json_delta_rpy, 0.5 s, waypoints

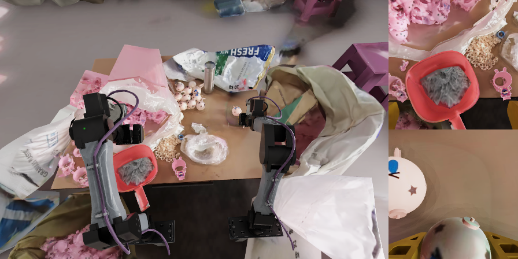R 515 -275 27, 64 -5 -77, -9 -100 -1, 43. L 272 256 313, 48 -2 -88, -1 -100 2, 93. Camera -119 24 936, 54 -2 -84, -5 -100 -1

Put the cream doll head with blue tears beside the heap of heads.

{"right": {"position": {"x": 9.6, "y": 79.8, "z": 58.7}, "rotation": {"roll": 0.0, "pitch": -0.7, "yaw": 6.5}, "grip": 0.00}}
